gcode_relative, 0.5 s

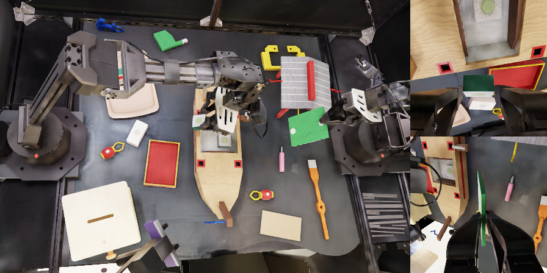R 4 -230 224, 5 53 -85, -1 -85 -53, 5. L 37 58 121, -9 34 -94, -98 13 14, 35. Camera -255 197 861, 31 -18 -93, -4 -98 18

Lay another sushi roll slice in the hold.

T1 G91 G1 X0.0 Y0.0 Z0.0 A0.0 B0.0 C0.0 S0.0
T2 G91 G1 X-18.8 Y-15.0 Z-6.9 A-0.3 B-3.8 C3.7 S0.0
